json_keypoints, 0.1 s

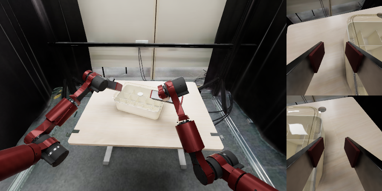R 703 -150 101, 64 -27 -72, -36 -93 3, 40. L 829 187 102, 66 -23 -71, -34 -94 -1, 40. Camera 92 2 636, 78 0 -63, 0 -100 0
{"right": {"points": [625.6, -117.8, 187.1, 713.5, -122.0, 100.3, 692.1, -177.8, 101.9]}, "left": {"points": [749.5, 215.0, 187.0, 819.0, 158.8, 101.4, 839.3, 215.2, 101.9]}}

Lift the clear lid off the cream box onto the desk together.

{"right": {"points": [624.5, -117.5, 194.1, 713.7, -119.4, 108.2, 692.1, -177.2, 109.1]}, "left": {"points": [748.7, 215.2, 193.2, 817.2, 155.8, 108.9, 838.7, 213.4, 108.2]}}
